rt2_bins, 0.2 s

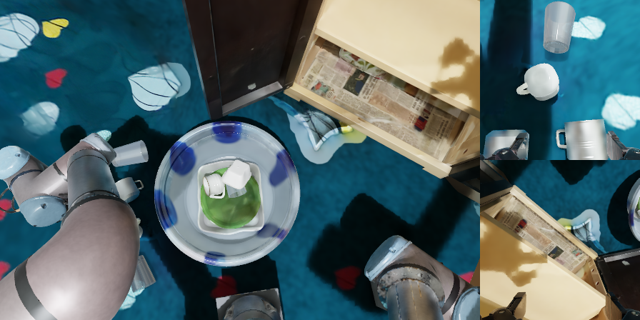R 376 -274 622, 47 3 -88, -2 100 3, 87. L 365 649 130, -27 -13 -95, -41 91 -1, 87. Camera 209 219 1101, 24 -4 -97, -14 -99 0

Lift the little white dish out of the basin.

0 128 128 128 128 128 128 0 133 95 158 123 119 109 1
